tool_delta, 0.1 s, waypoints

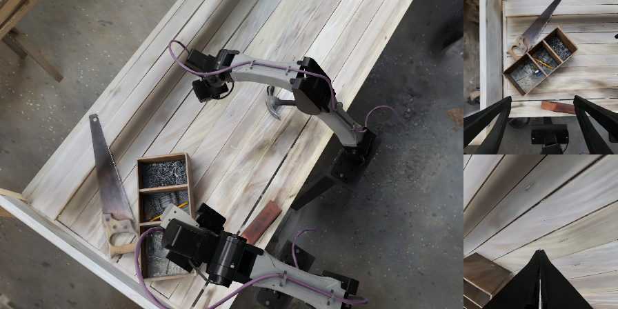R -95 1086 506, -30 95 4, 86 25 43, 0. L -104 855 50, -40 88 27, 55 0 83, 90. Camera 1169, 0 96 27, 100 0 0

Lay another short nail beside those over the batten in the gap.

R544517499506506512499 L500500500
